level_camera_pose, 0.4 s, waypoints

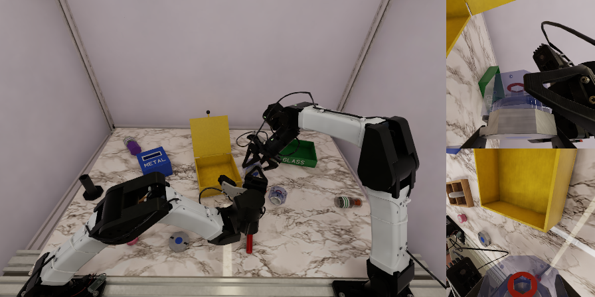R 107 507 500, -61 78 -16, 74 63 22, 61. L 116 506 464, 23 0 97, 9 -100 -2, 58. Camera 643, 1 65 76, 100 -2 0
R527627375439578484574563522061 L529626366523500597509400498058

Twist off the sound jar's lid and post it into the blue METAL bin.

R527626376438578486574563524020 L531627359524500597510401498016
